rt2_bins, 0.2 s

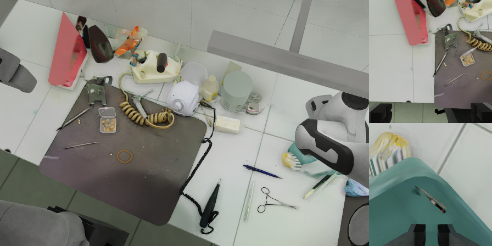R 614 -299 55, -1 -1 -100, 83 55 -1, 12. L 308 553 337, 4 0 -100, 3 -100 0, 78. Camera 112 -33 1105, 33 14 -93, 39 -92 0

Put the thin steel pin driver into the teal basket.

0 128 128 135 128 128 128 209 128 128 128 128 128 128 0
